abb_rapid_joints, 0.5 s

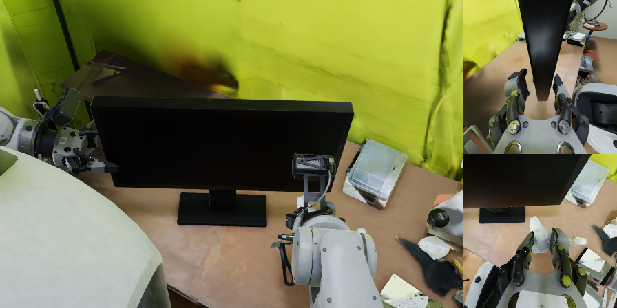R joints -88 -61 76 -112 -66 8 48, 449 -213 151, 72 19 -67, 26 -97 1, 32. L joints 36 -39 -4 -64 60 -38 49, 432 177 184, 28 -94 -19, -96 -28 -2, 48. Camera -44 -228 863, 62 22 -76, 33 -94 0
T_ROB_R: MoveAbsJ [-88.3,-60.5,75.6,-111.7,-65.6,8.1,47.9], vmax, fine, tool0;
T_ROB_R: g_MoveTo 32.2;
T_ROB_L: MoveAbsJ [36.4,-39.4,-3.7,-64.0,59.6,-37.8,48.6], vmax, fine, tool0;
T_ROB_L: g_MoveTo 48.1;

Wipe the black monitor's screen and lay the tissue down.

T_ROB_R: MoveAbsJ [-92.0,-65.4,67.0,-116.8,-75.7,19.7,56.0], vmax, fine, tool0;
T_ROB_R: g_MoveTo 25.4;
T_ROB_L: MoveAbsJ [36.4,-39.3,-3.6,-64.1,59.2,-38.3,48.1], vmax, fine, tool0;
T_ROB_L: g_MoveTo 72.0;
